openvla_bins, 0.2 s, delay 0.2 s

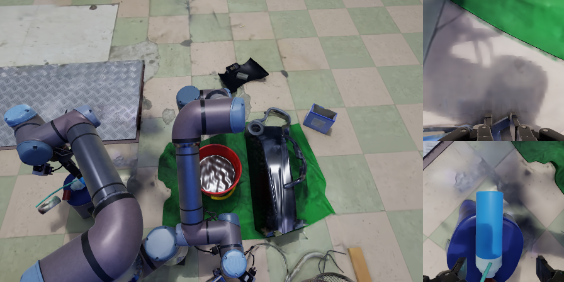R -532 116 929, 9 63 77, 73 49 -48, 87. L 69 528 991, 0 51 86, 91 -35 21, 25. Camera 1136, 0 -45 -89

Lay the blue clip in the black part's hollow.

128 128 128 128 128 128 255 127 108 117 128 128 128 0
